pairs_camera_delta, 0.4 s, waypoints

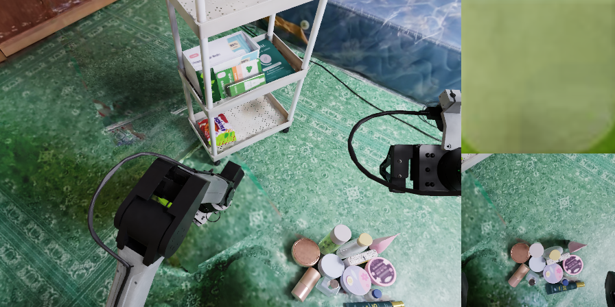R 299 27 455, 2 5 100, 100 4 -2, 98. L -108 160 866, -44 25 86, 54 -70 47, 66. Camera 907, 0 -53 -85

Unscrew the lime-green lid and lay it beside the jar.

R: position x=+0 y=+0 z=+0 | L: position x=-4 y=-10 z=-6 rotation rx=+1.5 ry=-0.5 rz=+0.2 grip=-1
